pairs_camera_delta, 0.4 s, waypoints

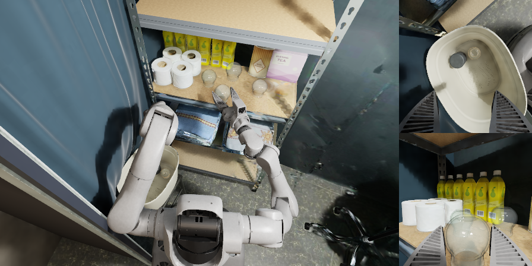R 111 -197 1145, -32 -76 57, 95 -26 18, 85. L -264 99 1314, -21 54 81, 61 73 -32, 105. Camera 1538, 1 -56 -83

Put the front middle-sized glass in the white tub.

R: position x=+14 y=+71 z=-33 rotation rx=+0.0 ry=-0.7 rz=-0.6 grip=-5 | L: position x=+3 y=+2 z=-1 rotation rx=-0.2 ry=+0.3 rz=-0.3 grip=+1
